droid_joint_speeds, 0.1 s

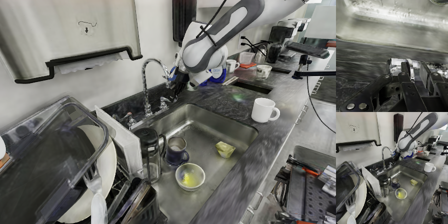R joints -11 29 7 -107 5 155 -12, 723 -47 86, 33 7 -94, -4 100 6, 24. Camera 313 523 453, 52 -67 -53, -80 -60 -4

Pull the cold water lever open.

[0.00, 0.00, 0.00, 0.00, 0.00, 0.00, 0.00, 0.73]
